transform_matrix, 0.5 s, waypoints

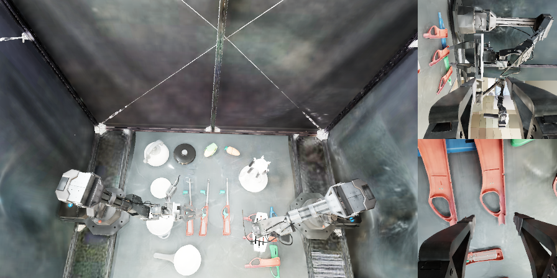R -91 -191 58, -2 -5 -100, -99 15 1, 46. L -30 50 182, 2 -100 -4, 7 -4 100, 37. Camera -206 45 1264, 42 -2 -91, 2 -100 3
right matrix: -0.144 -0.989 -0.016 -0.091 -0.988 0.145 -0.051 -0.191 0.053 0.009 -0.999 0.058; gripper: 0.046
left matrix: 0.997 0.071 0.019 -0.030 0.021 -0.036 -0.999 0.050 -0.071 0.997 -0.038 0.182; gripper: 0.037

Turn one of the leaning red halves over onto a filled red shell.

right matrix: -0.064 -0.998 -0.017 -0.093 -0.996 0.064 -0.054 -0.199 0.055 0.013 -0.998 0.056; gripper: 0.047
left matrix: 1.000 -0.009 0.014 -0.036 0.014 0.005 -1.000 0.058 0.009 1.000 0.005 0.178; gripper: 0.038
